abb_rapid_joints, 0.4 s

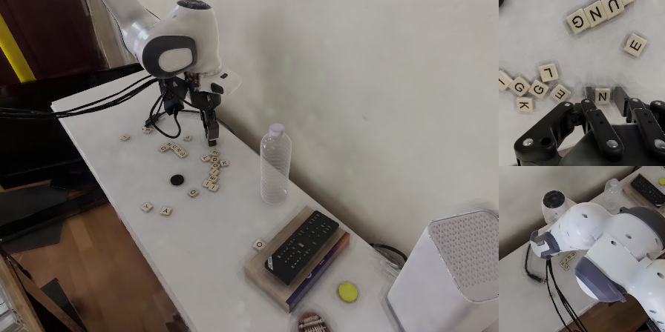R joints 4 51 -7 -108 15 159 16, 590 -35 13, -1 0 -100, 48 88 0, 33. Camera 177 -588 575, 51 50 -70, 69 -73 -3
MoveAbsJ [4.5,51.1,-6.9,-108.3,15.0,158.6,15.8], vmax, fine, tool0;
g_MoveTo 32.7;

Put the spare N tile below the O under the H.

MoveAbsJ [4.6,50.8,-6.9,-108.7,15.1,158.7,15.7], vmax, fine, tool0;
g_MoveTo 0.0;
